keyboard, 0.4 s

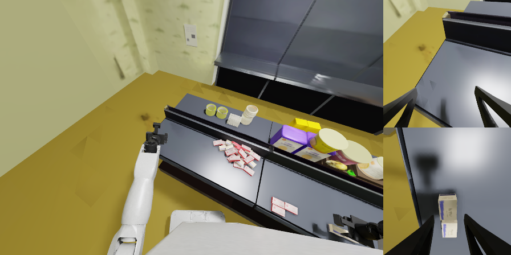R 787 823 -65, 1 100 -1, 45 0 89, 46. L -226 718 452, -6 61 79, 99 14 -3, 89. Base. Camera 896, 0 82 58, 100 0 0

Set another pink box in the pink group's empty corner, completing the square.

R> a43 r6 w36 e2 L> x1
